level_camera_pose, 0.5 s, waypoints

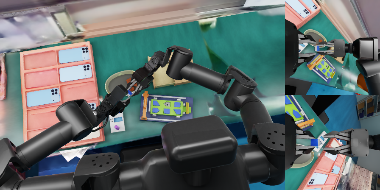R -51 1003 283, -57 66 -49, -71 -10 69, 25. L -82 961 246, 40 74 54, 71 11 -69, 36. Camera 1175, 0 97 26, 100 0 0
R487751321443566451429490569025 L479740312540574554571511431036

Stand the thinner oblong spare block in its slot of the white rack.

R487751321443566451429490569012 L483746315540574553571511431037
